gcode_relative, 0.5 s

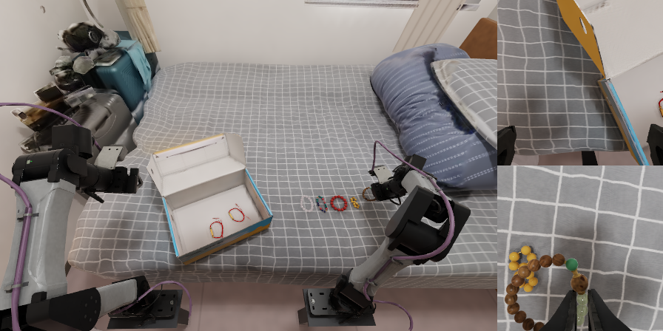R 358 -537 102, 37 -9 -92, 13 -98 15, 7. L 268 350 308, 47 -1 -88, -1 -100 0, 90. Camera -82 -6 821, 63 -2 -78, -1 -100 1

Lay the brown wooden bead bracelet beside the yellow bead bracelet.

T1 G91 G1 X1.0 Y-18.8 Z-54.9 A3.8 B4.5 C1.7 S0.0
